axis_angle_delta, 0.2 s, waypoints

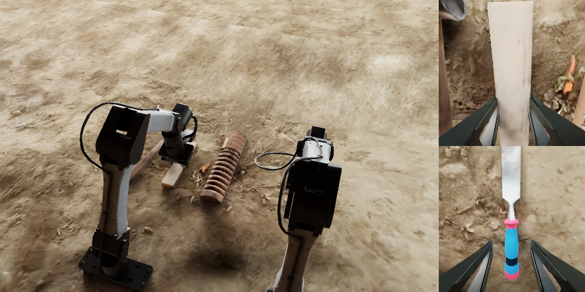R 392 -206 374, 19 2 -98, 6 -100 0, 61. L 412 216 321, 17 -1 -98, 0 -100 1, 43. Camera -373 -202 1334, 65 23 -72, 33 -94 0

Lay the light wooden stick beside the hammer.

right position: 0.0 0.0 0.0; gripper: 6.1
left position: 0.0 0.0 0.0; rotation: 0.98 -0.19 -0.10 0.2; gripper: 0.0
